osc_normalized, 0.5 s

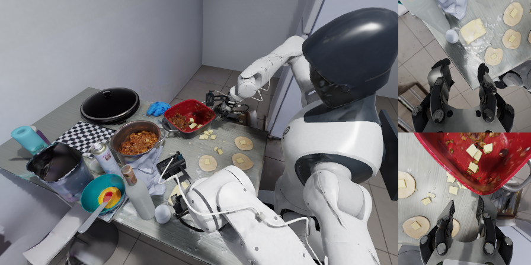R 448 -149 401, 49 3 -87, 29 -95 13, 46. L 383 384 528, 42 -27 -87, -55 -84 -1, 51. Camera 265 591 1045, 25 -65 -71, -93 -36 0

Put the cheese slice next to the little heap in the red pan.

[-0.179, 0.133, -0.215, 0.101, 0.077, -0.120, 0.22, 0.000, 0.000, 0.000, 0.000, 0.000, 0.000, 0.16]
